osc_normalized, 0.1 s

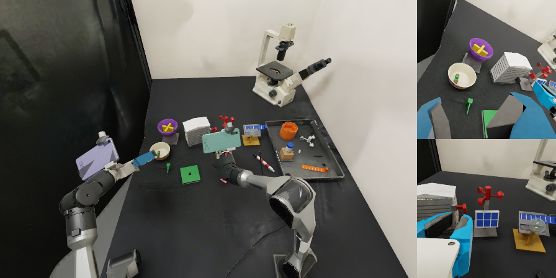R 542 -38 125, 93 16 -34, 17 -99 -1, 21. L 331 259 268, 87 -16 -47, 9 -88 46, 125. Camera -112 -6 858, 66 1 -75, 1 -100 -1

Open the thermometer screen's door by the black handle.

[-0.012, 0.046, -0.038, 0.001, 0.005, 0.049, 0.74, 0.000, 0.000, 0.000, 0.000, 0.000, 0.000, -0.67]
